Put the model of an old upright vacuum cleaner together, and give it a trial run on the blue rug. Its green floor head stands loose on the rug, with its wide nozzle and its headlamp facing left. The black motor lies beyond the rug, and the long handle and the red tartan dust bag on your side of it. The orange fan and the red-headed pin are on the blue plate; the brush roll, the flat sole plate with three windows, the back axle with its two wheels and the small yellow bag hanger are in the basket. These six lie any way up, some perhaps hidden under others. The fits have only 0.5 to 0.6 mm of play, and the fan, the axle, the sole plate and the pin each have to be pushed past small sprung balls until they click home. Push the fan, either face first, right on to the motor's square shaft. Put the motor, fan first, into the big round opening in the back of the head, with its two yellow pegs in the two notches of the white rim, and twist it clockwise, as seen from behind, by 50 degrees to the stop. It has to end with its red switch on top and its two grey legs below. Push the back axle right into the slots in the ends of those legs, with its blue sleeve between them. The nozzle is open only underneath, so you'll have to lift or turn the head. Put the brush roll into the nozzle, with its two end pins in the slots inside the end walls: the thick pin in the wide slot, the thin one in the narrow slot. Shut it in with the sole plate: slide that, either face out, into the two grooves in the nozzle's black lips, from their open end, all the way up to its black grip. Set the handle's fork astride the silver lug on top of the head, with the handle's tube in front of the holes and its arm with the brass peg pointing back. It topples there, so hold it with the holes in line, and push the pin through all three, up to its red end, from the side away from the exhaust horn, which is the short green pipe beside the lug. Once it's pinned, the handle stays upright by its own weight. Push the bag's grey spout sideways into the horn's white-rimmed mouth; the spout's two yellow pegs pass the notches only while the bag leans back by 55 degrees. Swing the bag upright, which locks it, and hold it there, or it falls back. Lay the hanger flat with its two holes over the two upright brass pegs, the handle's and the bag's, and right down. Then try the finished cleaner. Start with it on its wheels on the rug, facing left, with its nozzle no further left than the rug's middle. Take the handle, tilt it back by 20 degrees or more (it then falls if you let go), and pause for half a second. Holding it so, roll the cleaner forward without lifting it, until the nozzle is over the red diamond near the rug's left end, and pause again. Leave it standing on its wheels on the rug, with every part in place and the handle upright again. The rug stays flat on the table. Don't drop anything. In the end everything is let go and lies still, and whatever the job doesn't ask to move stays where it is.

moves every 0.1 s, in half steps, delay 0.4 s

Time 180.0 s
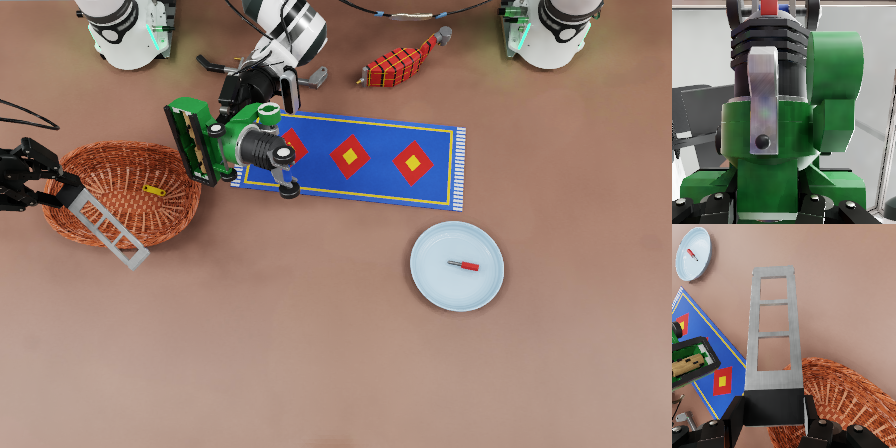C570 R388681330553585506427549453050e362593441 L446688359476463410494408539041e556639442

R519450556521524509490
R520446558521524512490 L500502497
R523442560524524512490
R529434565527526511490 L500502497
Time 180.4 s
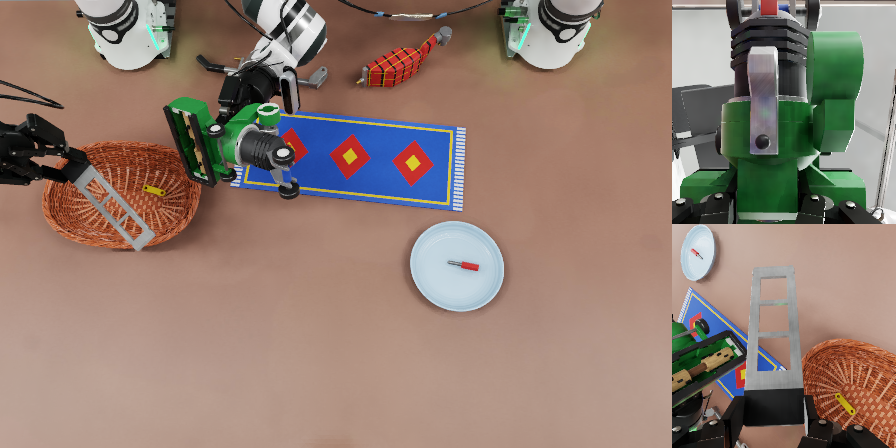C570 R394674338552585510422551463050e366591446 L446688358476463410494408539041e555639442

R520448552520522511490
R520446552520524511490 L498500499
R521442556523526513490 L497500497
R527434566525528513490
